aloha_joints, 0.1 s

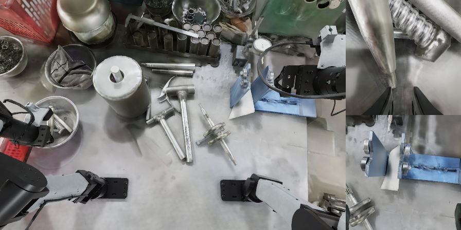R joints -12 77 97 -84 -7 -11, 274 -303 306, 46 2 -89, 1 -100 -2, 98. L joints 50 90 56 -58 -1 52, 160 458 61, -3 0 -100, -3 -100 0, 21. Camera 53 -2 730, 30 2 -95, 2 -100 -1
[0.868, 1.564, 0.980, -1.006, -0.017, 0.900, 0.21, -0.216, 1.335, 1.695, -1.463, -0.122, -0.188, 1.00]

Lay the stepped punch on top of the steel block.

[0.870, 1.550, 0.985, -1.014, 0.000, 0.887, 0.21, -0.216, 1.335, 1.695, -1.463, -0.122, -0.188, 1.00]
